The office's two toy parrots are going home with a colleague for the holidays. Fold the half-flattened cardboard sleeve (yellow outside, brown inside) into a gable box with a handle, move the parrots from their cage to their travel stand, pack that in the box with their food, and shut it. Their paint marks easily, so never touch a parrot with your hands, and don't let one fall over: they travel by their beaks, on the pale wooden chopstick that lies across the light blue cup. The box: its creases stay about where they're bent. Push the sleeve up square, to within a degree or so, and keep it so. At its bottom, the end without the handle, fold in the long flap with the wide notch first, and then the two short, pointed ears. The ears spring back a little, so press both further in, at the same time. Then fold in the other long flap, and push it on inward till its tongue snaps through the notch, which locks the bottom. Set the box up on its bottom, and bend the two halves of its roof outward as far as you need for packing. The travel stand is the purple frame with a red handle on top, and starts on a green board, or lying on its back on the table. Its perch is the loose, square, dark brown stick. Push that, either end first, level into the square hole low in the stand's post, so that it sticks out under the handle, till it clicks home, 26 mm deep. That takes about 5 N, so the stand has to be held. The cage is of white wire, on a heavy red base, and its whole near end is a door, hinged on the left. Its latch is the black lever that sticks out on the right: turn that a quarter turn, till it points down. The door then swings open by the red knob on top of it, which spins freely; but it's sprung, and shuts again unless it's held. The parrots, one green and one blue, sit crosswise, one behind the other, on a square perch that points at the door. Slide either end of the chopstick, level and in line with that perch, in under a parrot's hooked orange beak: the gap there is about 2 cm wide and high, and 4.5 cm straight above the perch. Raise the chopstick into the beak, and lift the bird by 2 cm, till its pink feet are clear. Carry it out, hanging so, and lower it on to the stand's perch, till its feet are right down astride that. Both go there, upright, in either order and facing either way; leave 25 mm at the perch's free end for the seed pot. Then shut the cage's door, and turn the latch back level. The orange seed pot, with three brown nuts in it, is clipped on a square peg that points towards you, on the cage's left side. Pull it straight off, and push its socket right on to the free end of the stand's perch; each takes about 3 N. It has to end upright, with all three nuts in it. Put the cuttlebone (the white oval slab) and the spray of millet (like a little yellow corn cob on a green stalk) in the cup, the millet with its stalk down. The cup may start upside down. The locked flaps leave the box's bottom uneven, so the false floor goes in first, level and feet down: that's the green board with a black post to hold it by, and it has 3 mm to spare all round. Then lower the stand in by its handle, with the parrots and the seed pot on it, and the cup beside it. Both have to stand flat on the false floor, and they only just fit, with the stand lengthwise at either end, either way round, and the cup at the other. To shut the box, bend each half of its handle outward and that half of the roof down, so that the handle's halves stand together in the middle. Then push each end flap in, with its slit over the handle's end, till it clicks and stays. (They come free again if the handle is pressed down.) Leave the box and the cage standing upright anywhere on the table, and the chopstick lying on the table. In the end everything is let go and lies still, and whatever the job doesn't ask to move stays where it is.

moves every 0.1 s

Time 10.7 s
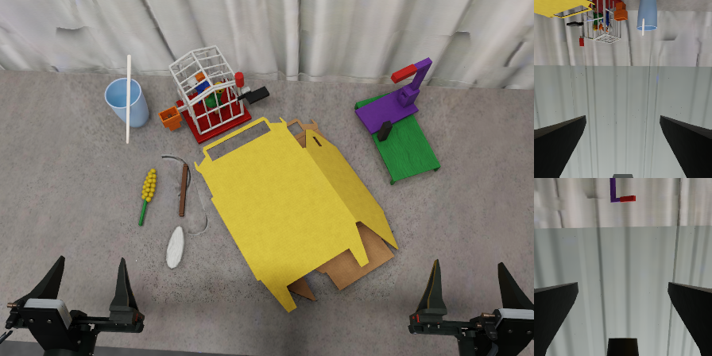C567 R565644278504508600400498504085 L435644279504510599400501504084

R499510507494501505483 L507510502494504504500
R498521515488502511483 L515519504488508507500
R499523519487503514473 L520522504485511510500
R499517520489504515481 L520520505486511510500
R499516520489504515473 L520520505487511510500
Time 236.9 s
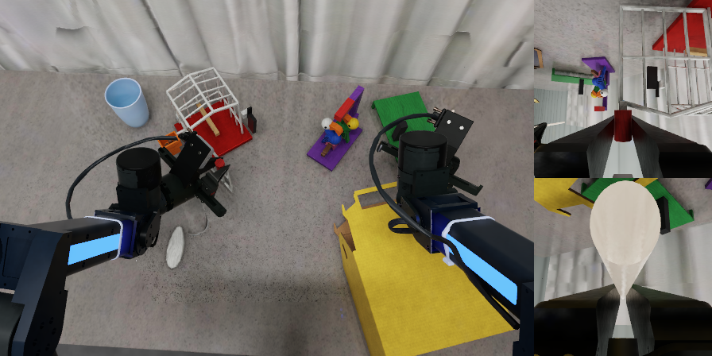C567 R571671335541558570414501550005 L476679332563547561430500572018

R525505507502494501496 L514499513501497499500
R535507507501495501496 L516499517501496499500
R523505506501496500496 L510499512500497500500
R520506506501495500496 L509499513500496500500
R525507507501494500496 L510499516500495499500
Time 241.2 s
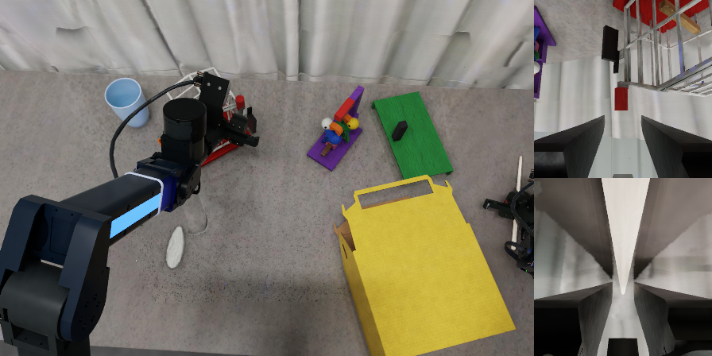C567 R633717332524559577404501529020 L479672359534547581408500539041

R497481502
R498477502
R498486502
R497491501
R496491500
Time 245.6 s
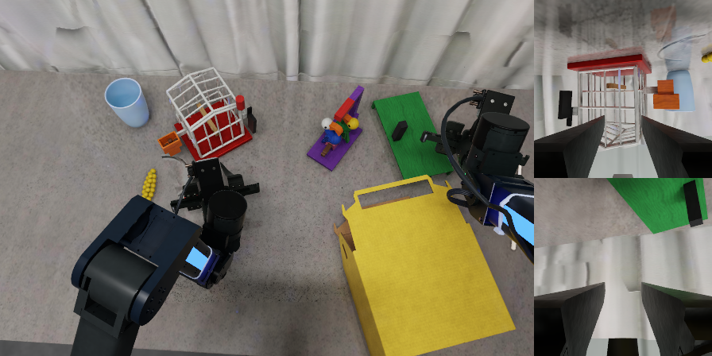C567 R589674346524561575405499531034 L466697338479535591402498478041

R481496505497505501500 L479512505502488500500
R476497507496506501500 L475515507502487500500
R464497510496506502500 L471519508502485501500
R477501505497504502500 L479513504501489501500
R481505504496506502500 L479514503501489501500
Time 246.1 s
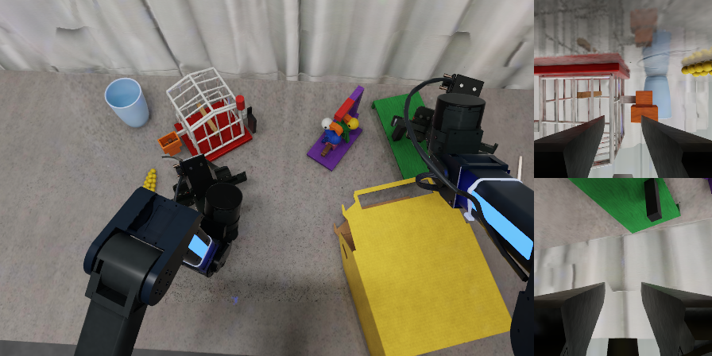C567 R576671350525564572406498535034 L456702343463532587408499462041

R477506507495508502500 L475516506501486500500
R465505510495507502500 L472520507501484500500
R476506505496505501500 L479515502500489501500
R480507504495506501500 L488509497499494501500
R477507507495508501500 L494505497499497501500
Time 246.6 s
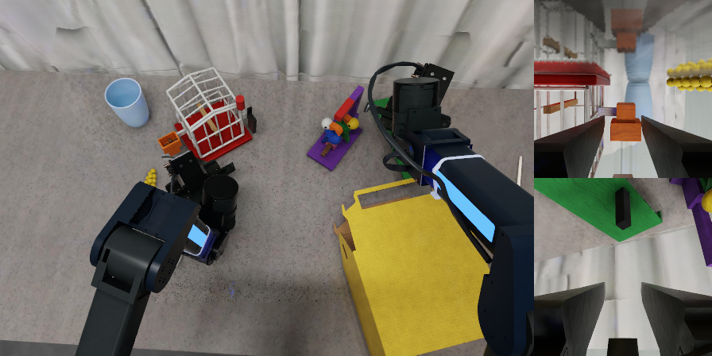C567 R564673355530569566410497544034 L448706346451530582415501448041

R466507509494508502500 L497504497
R476507503495505501500 L497504497
R480507502495506501500 L496505496
R479506506495508500500 L496505496
R470507507495507501500 L496505496
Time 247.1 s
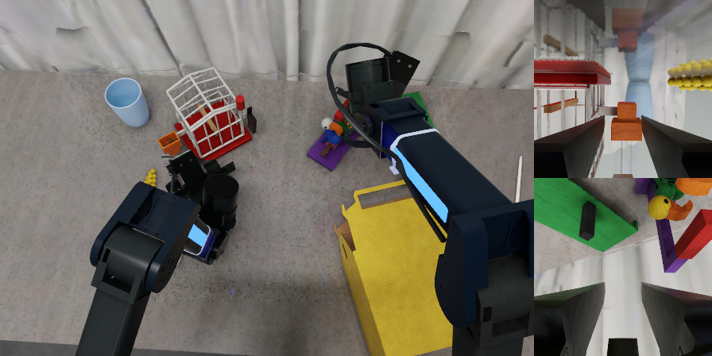C567 R549674360532574559414497551034 L448706346451530582415501448041

R476508501495505500500 L496504496
R484507500496505500500 L496504496
R490505502496506499500 L497504497
R487505502497505499500 L497504497
R488506500496504499500 L497503497
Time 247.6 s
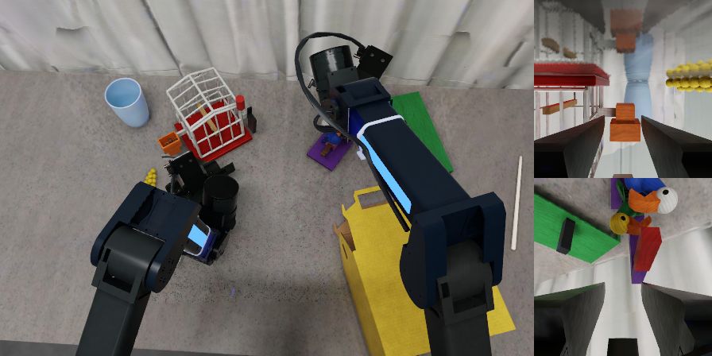C567 R540675363533577554417497555034 L448706346450530581415500448041

R491506499497503499500 L498503498
R495505499497503499500 L497503498
R497505500498503499500 L497503498
R496505499498503498500 L498503498
R495505499498502498500 L498503498
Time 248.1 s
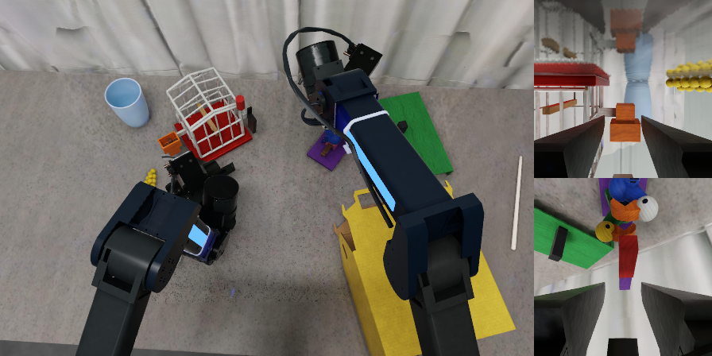C567 R536676364534579552418497557034 L448706346450530581415500448041

R495504499498502498500 L497503497
R498503499498502498500 L497503497
R501504497498502498500 L497503498
R503504497 L498502498
R503503498 L498502498
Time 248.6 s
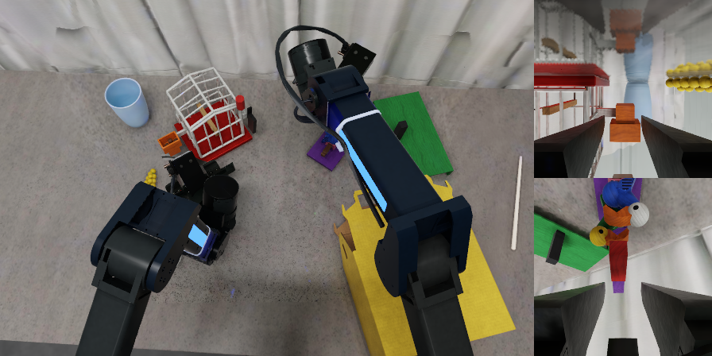C567 R534676364534580550419498558034 L448707346450530581415500448041

R503503498 L498503498
R503503498 L498503498
R503503498 L498502498
R503503498 L497503497
R503504498 L497503497
R503503498 L498503498
R503503498 L498502498
R503503498 L498502498
R503503498 L497503498
R503503498 L498503498
R502504499 L498503498
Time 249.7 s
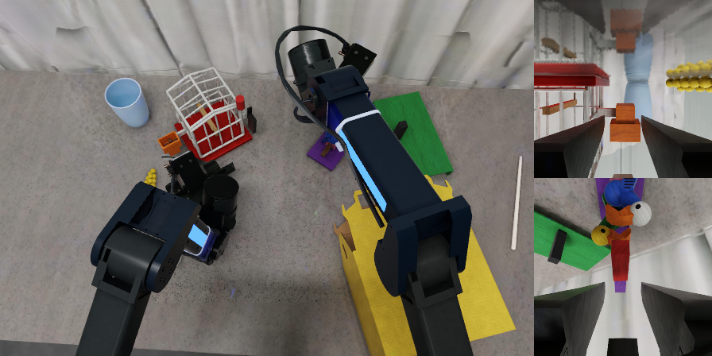C567 R534677363535579550419499559034 L448706346450530581415500448041

R501503499 L498503498
L497503497
L497503497
L498502498
L498502498
L498502498
L498502499
L498502499
L498502498
L498502498
R500504500 L495502504
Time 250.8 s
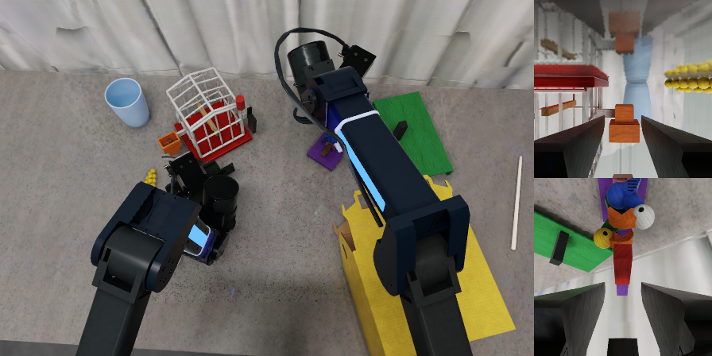C567 R534677363536579549419500559034 L448707346450530581415500447041

R500509500 L491503510
R500512500 L490503512
R500509501 L490504510
R499507501 L493504508
R500504501 L496504505
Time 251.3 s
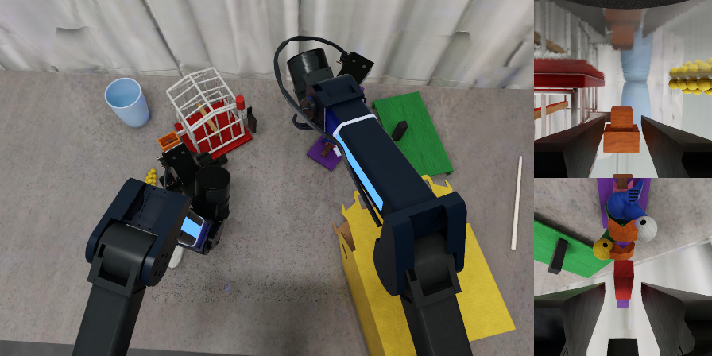C567 R534682363536579549419500559034 L444707351449529581416501446041

R500504501 L498504504
R500505501 L497504505
R500507501 L496504506
R500509500 L495504506
R500508500 L495504505
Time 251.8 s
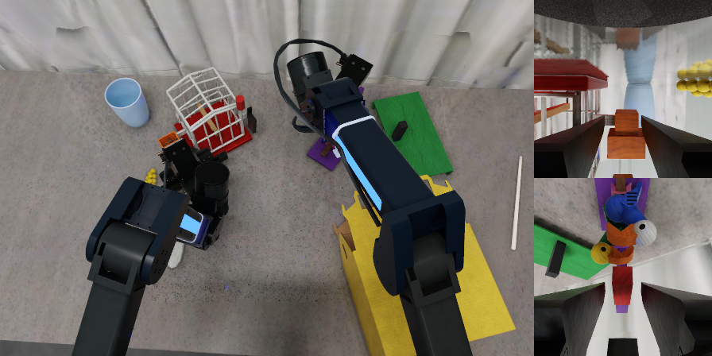C567 R534683363536579550419500559034 L443707353449530581415501447041

R500505500 L497503502
R500503500 L499503500
R500503500 L500503500
R500503500 L500503500
R500503500 L501503499
R501502499 L501503499
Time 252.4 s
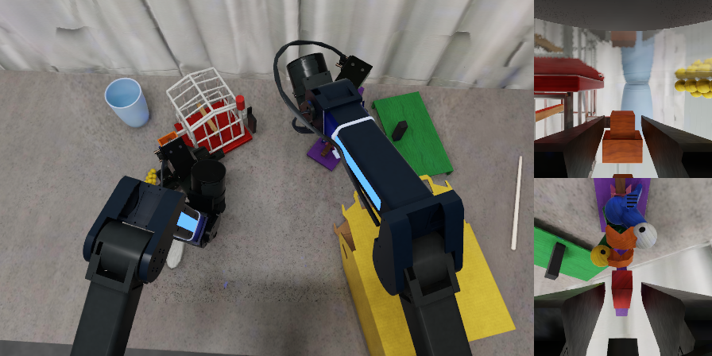C567 R534684363536579550419500559034 L442707354449530581416501446041

L501503499
L500503499
R500498501 L500503499
R500498501 L500502499
R500498501 L500502499
R500498501
R500498501
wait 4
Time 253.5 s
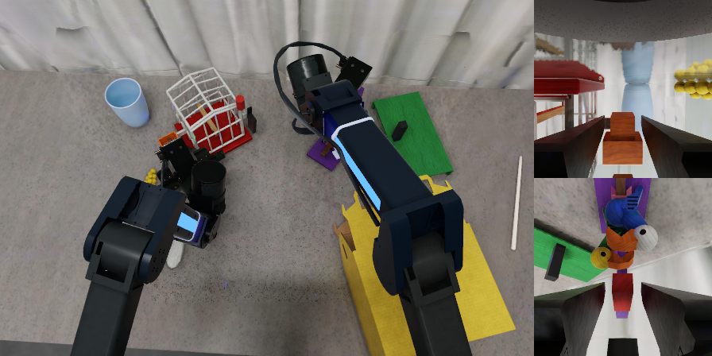C567 R534685363536579549419500559034 L442708354449530581415500447041

hold
hold
R500500500500500500467 L500500500500500500460
R500500500500500500467 L500500500500500500460
R500500500500500500480 L500500500500500500473
R500500500500500500485 L500500500500500500475
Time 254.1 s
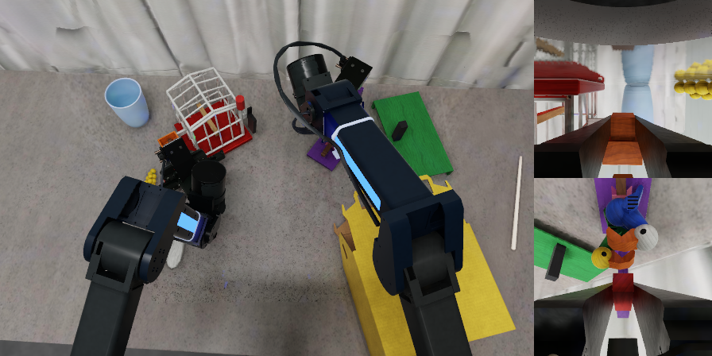C567 R534685363536579549419500559016 L442708354449530581415500447026

R500500500500500500485 L500500500500500500475
R500500500500500500485 L500500500500500500475
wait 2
L501500499
L503501497
R497507496498499501490 L504501495
R495514493495498503490 L505501494
R492520490493497504490 L505502493
R490526487491497505490 L505502493
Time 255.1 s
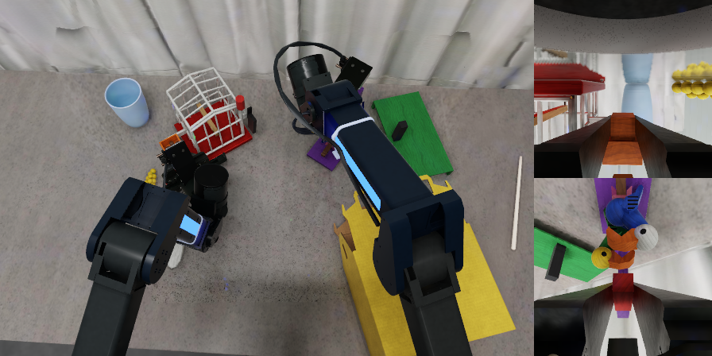C567 R534685363536579549419500559016 L443708352449529581415500447026

R490525488491497505490 L507501490
R490524488492497505490 L509501486
R490524488492496505490 L512501484499502500490
R490524488492496505490 L513498486501503499490
R490524488492497505490 L521494488503510499490
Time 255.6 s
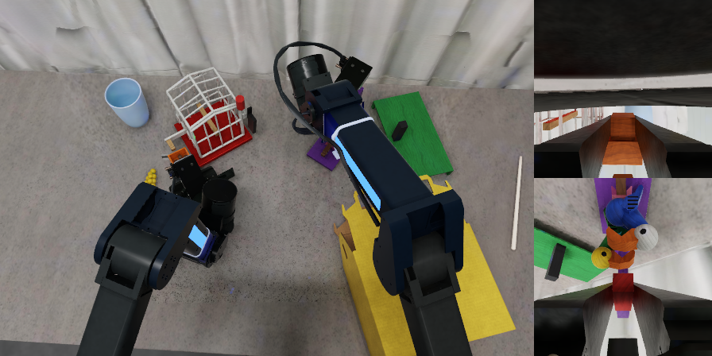C567 R534685363536579549419500559016 L448711345452532581414497450026

R490524488492497505490 L531494487503517498490
R490524488491497505490 L525494493503513499490
R490523488491497505490 L527493495503514499490
R490523488492497505490 L531494492503517499490
R491524487492496505490 L524495494502513499490
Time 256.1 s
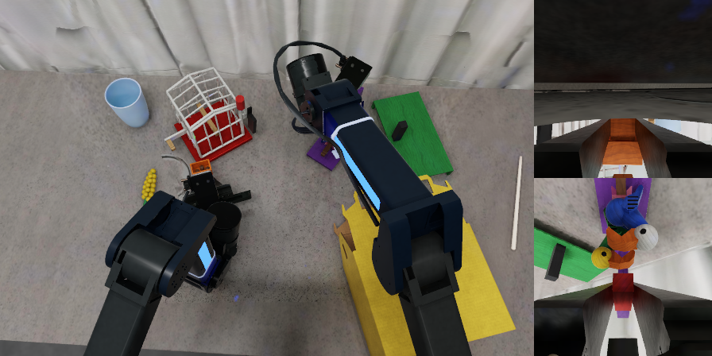C567 R534685363536579549419500559016 L461711339475532591404499474026

R491524487492496505490 L528495498503514499490
R490524488491497505490 L532497497502517499490
R491524488491497505490 L526497497501513499490
R491524487492497505490 L530497499501514499490
R491524487492497505490 L534497500502516500490
